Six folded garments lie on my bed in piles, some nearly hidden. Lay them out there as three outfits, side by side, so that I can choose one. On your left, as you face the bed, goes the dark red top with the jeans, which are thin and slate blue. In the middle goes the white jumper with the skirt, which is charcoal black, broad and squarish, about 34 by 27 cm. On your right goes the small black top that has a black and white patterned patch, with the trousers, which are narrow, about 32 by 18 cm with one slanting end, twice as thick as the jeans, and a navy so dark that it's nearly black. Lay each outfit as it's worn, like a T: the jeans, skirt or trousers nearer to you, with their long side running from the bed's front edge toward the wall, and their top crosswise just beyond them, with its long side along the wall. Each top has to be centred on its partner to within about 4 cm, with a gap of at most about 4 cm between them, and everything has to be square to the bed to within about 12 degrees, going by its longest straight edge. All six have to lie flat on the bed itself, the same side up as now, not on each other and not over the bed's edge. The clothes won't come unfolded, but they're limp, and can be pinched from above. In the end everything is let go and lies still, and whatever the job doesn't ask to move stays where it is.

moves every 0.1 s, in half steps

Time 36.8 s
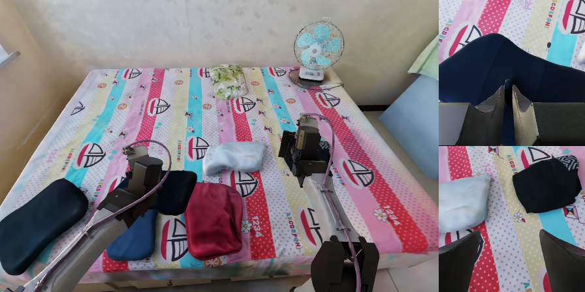C547 R577653391520542588597501477075 L442656360469547583594501534009

R607434389500484498506 L673502515498554500492
R603438388500482498505 L675494515500554500492
R593438398502482496506 L677488514502556498492
R584426407506480496500 L680488512502556498492
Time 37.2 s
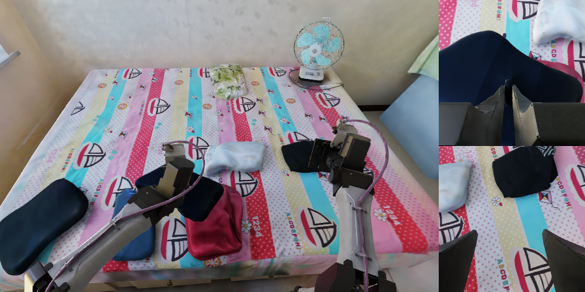C547 R595649375517548586598503479081 L467657363490547588599501510009

R567416420510480493500 L682490508500558500492
R557414428513482491500 L684492508500560500492
R538426442513482491500 L686494506500562498492
R529436452513486491500 L686494504500562498492
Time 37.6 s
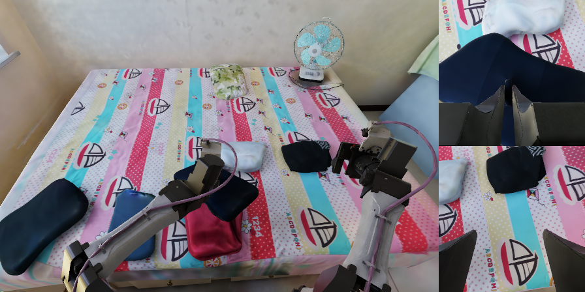C547 R608640364512547588599504484083 L499657366518548586598501479009

R514454469509488493500 L686496500500562498492
R503468480507492492500 L689498498502564498492
R501476486506494494500 L687506494502566498492
R505482486504498494500 L687512492502566500492
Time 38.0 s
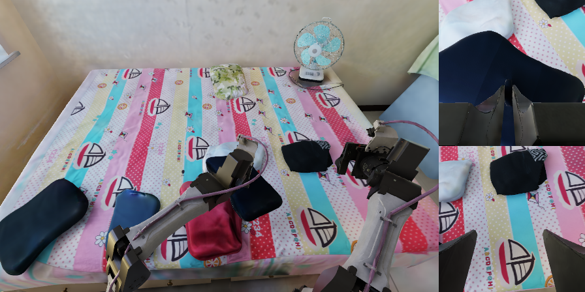C547 R608637362508545589599504489083 L528658369542547578588501452009

R507482486504500494500 L687520488510566493492
R509482487504502494500 L687524488519566483492
R505484488 L668542481519562479492
R501484490 L646556477517558481492
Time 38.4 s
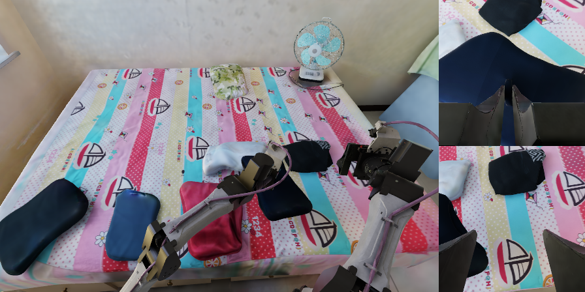C547 R609637362509544589599503489083 L555666371565536567572499431009

R499484492 L606588475507546492492
R498486494 L578610475500536502492
R498492496 L550612477493526510492
L531604478493520512492
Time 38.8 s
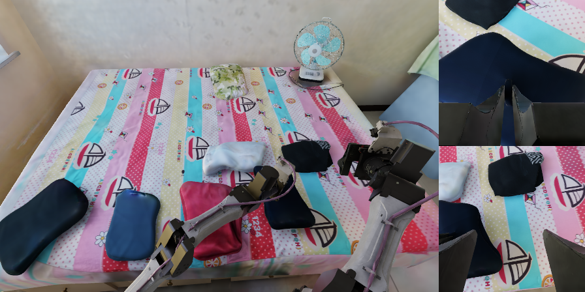C547 R609635361509543590599502489083 L564687371571540558563500423009

L523578479493516508492
L522558477494514506492
L521558479494514506492
L521562481494514506492
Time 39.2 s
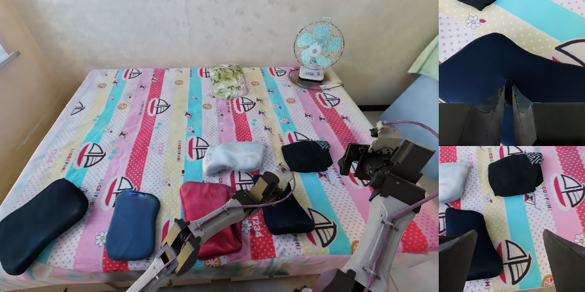C547 R609635361509543590599502489083 L565698371569545556562501422010

L519556481494512504492
L517552481494512502492
L517536481496512500492
L515532479496512502492
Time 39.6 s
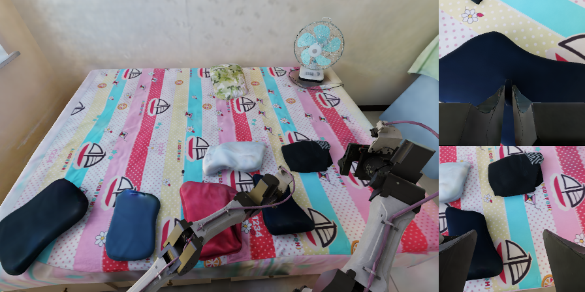C547 R609635361509543590599502489083 L565702371569546556562501422010

L515530479496512502492
L515530479496512502492
L515530479496512502492
L515528479496512502492
L513526479496512500492
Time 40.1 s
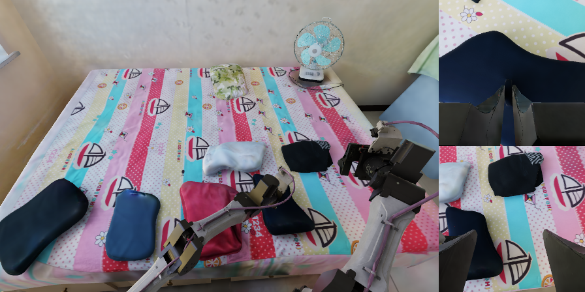C547 R609635361509543590599502489083 L566703371570546555562501421010

L513520479496510500492
L509520481494508502492
L505524482494506504491
L505522484494506502492
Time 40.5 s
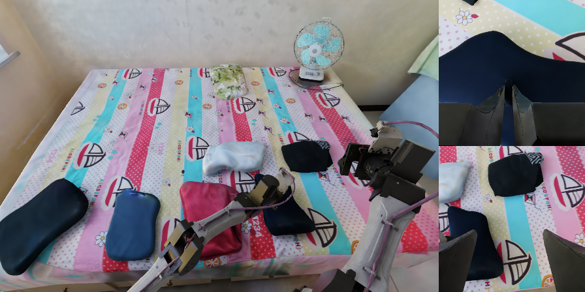C547 R609635361509543590599502489083 L567704371571545553559501420010

L503516486496504502492
L503512488
L501512490
L499512492
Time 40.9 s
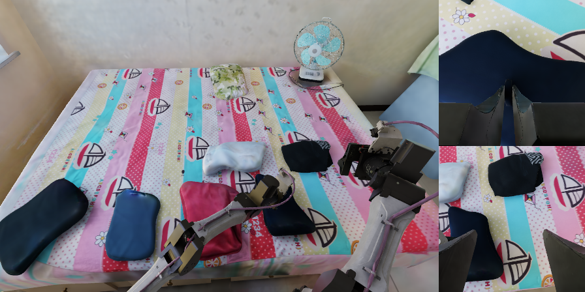C547 R609635361509543590599502489083 L567704370572546552558500419010

L499512492
L498506494
hold
L498494502
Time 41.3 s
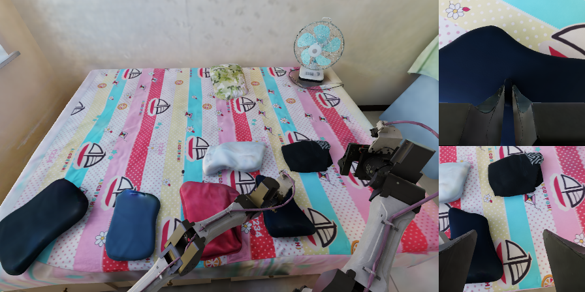C547 R609635361510543590599502489083 L567707369572547551558500418010

L498490504
L498490504
L500490504
L498492504
L500490504
L498492504
L500492504500498500520
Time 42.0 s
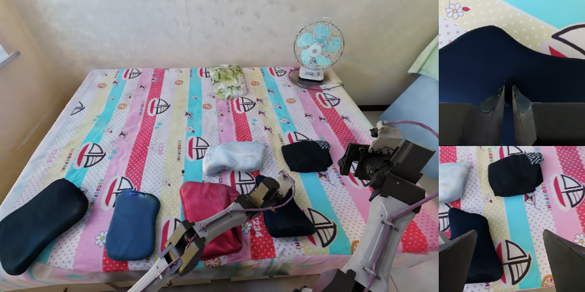C547 R609635361510543590599502489083 L567707369572548551557500418011

L500492504500498500520
L500488504502498498516
L493488518502494498500
L493490518502494498500
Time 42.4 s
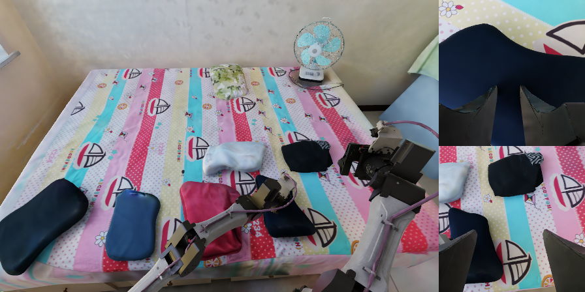C547 R609635361510543590599502489083 L568707367573548549556499417029

L493490518502494498500
L493490516
L491478513
L491468509
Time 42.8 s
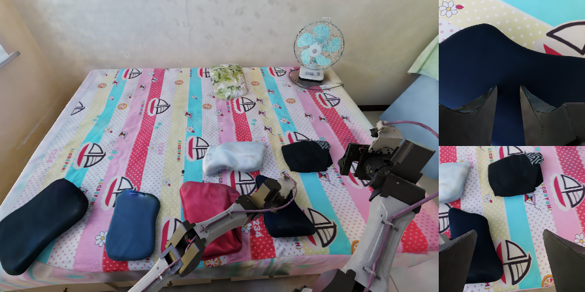C547 R609635361510543590599502489083 L568707367572549549557499418029

L488442501502498498509
L484416497504498498509
L469380490504498496516
L455350485507496492511
